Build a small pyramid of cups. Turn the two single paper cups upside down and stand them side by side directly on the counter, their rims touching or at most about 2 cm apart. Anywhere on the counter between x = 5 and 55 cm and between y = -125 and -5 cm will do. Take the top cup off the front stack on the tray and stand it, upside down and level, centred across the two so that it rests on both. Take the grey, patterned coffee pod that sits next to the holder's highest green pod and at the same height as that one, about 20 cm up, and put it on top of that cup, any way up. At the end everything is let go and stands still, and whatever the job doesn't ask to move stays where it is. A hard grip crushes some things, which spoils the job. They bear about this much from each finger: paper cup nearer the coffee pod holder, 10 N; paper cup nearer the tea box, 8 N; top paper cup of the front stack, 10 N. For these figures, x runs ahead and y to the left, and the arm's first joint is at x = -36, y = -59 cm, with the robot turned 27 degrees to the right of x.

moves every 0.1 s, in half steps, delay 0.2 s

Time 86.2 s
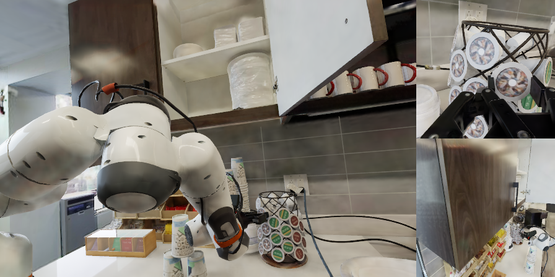C496 R550567468582503558558490419047e469494340

hold
hold
hold
hold
R493500496
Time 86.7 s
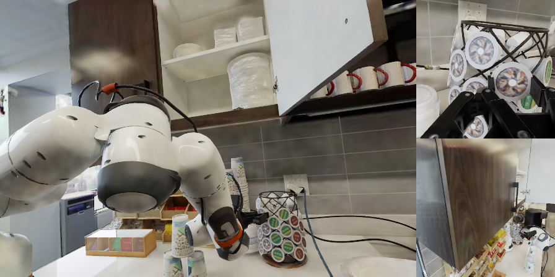C496 R550567468582503557557491419047e469494340

R486498492
R472496482
R460492472e490508447
R448490463e485510434
R442486455
R441478457501496496490
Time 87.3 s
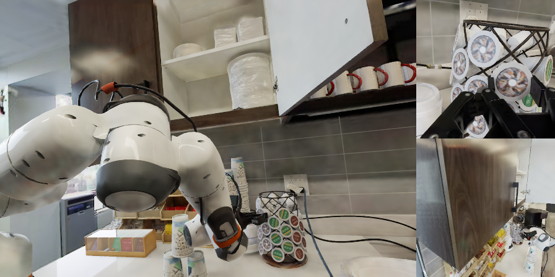C496 R548567467581503558558491419047e469494339

R446468462503492490490
R456458471504486485490e479518428
R467450478505482481490e479518434
R467442485508474477490
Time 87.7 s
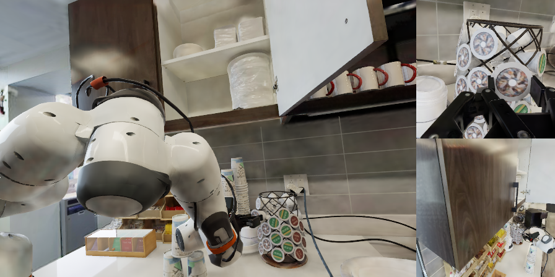C496 R542567463580502561560491421047e467494333

R468438489511468476490
R458430488509458474490
R450424486510450472490
R436416484505436468490
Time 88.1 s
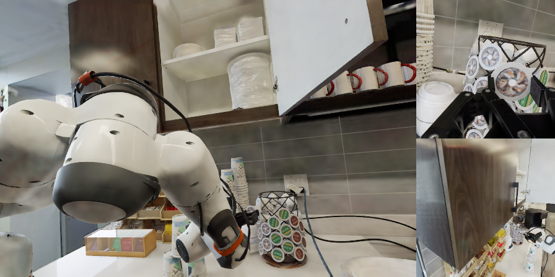C496 R538561461570492571570485430047e465493326

R422410481501426465490
R404406480489414464490e456394479
R387404479479406463490e451362505
R364408481460398464490
